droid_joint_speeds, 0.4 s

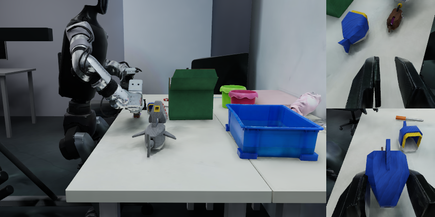R joints -32 -57 65 17 43 -34 53, 180 -57 52, -6 95 -31, 100 5 -3, 41. L joints 29 44 2 -30 -11 3 -48, 146 119 67, 39 -74 -55, -90 -43 -5, 21. Camera 307 -1138 272, -2 98 -20, 100 2 0

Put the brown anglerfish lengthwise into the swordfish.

[0.01, -0.01, 0.00, -0.02, -0.01, 0.01, -0.02, 0.65, -1.16, 0.11, -0.71, 0.48, 0.13, 0.19, -0.54, 0.73]
